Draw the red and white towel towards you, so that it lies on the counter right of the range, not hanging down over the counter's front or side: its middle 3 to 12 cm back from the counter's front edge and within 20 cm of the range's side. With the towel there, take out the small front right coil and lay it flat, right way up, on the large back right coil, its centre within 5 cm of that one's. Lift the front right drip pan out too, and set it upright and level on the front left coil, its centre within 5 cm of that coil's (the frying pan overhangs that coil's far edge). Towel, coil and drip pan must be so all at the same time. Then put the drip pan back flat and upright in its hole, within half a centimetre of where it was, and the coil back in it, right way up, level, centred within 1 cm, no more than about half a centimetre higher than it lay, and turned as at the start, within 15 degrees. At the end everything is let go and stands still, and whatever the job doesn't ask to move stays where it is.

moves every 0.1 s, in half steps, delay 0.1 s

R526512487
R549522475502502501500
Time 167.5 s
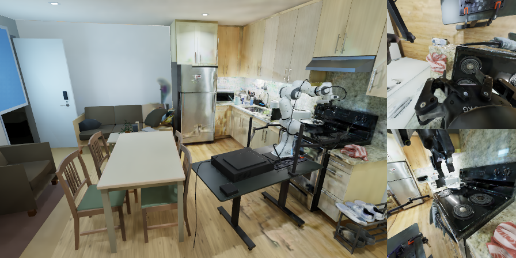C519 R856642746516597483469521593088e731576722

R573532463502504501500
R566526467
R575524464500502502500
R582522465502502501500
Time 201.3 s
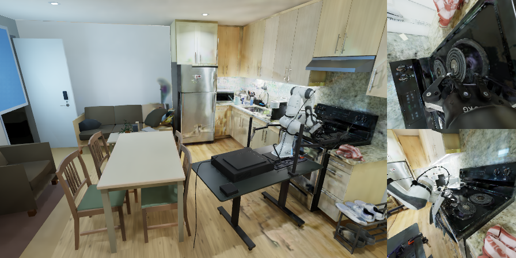C519 R873706775577562486440579514046e768578738

R522534505501500518500
R519536503501500520500
R517540502502500522500
R517542502502498522500
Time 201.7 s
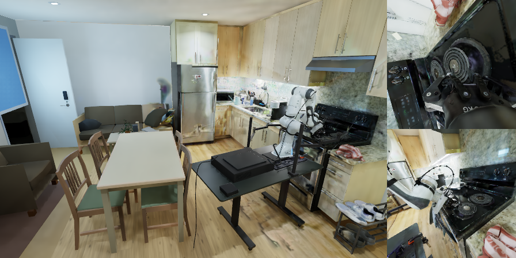C519 R875708776573567486435575515046e771578738

R516538500501498520500
R515534502502500514500
R511530501501500510500
R509528502500500508500
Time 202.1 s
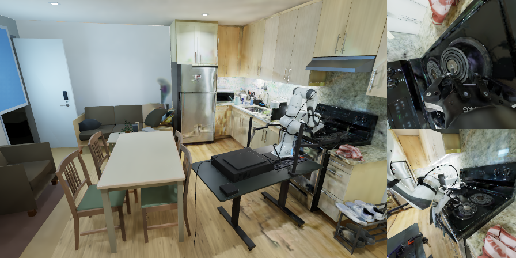C519 R876709776570570487432571515046e773579738

R509528502500500508500
R509528502500500508500
R508526500500500508500
R506520500500500506500
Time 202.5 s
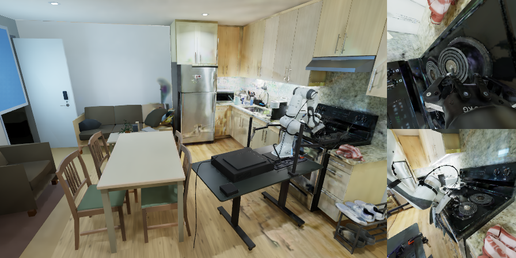C519 R876712776569572487430570516046e774580738

R504512501
hold
R499496502
R498492500
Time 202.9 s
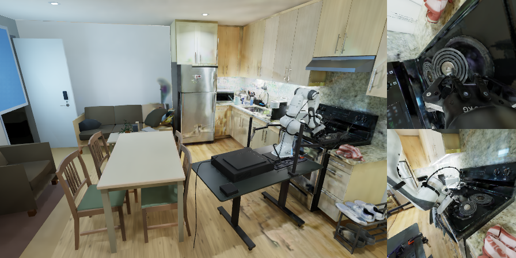C519 R877714776567573487428568515046e777581739

R498492500
R498492499
R498492499
R497492497
R497492497
R497492497
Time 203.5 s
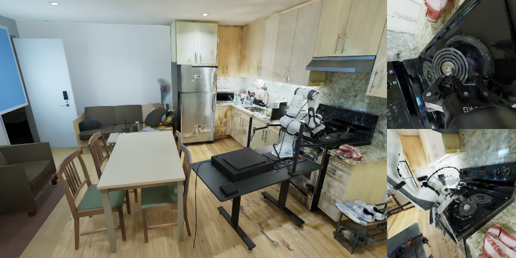C519 R877714776567573488428568515046e777581739

R497494497
R497496497
R495498495
R495500495
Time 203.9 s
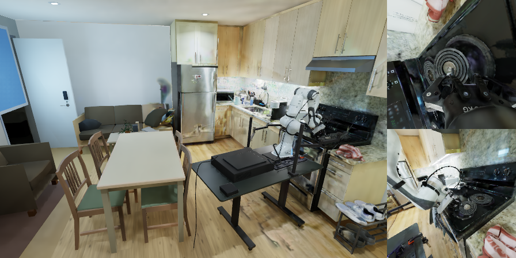C519 R877713776567573488429569515046e777580739

R495502497
R498502499
hold
hold
